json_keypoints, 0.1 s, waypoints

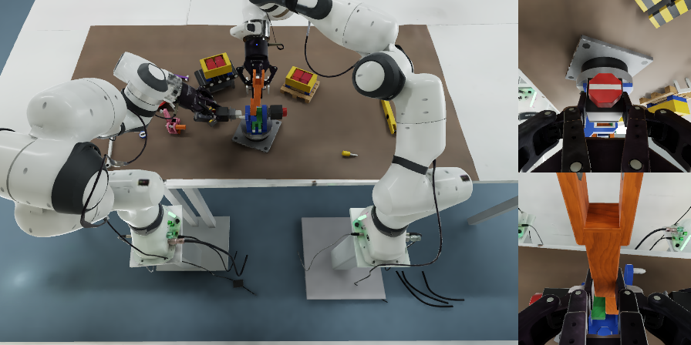R 343 32 217, -86 -3 -50, -6 100 5, 23. L 331 168 133, 3 -71 -70, 100 4 0, 39. Camera -294 6 982, 42 2 -91, 1 -100 -2
{"right": {"points": [446.3, 35.0, 277.3, 343.9, 10.5, 215.9, 341.4, 53.3, 218.0]}, "left": {"points": [327.4, 253.0, 217.3, 360.9, 168.9, 133.2, 301.9, 166.3, 132.9]}}

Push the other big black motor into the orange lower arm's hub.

{"right": {"points": [449.5, 43.1, 268.3, 346.2, 28.0, 208.3, 345.2, 48.0, 208.4]}, "left": {"points": [326.9, 252.5, 217.6, 341.0, 167.6, 133.4, 321.0, 166.7, 133.3]}}
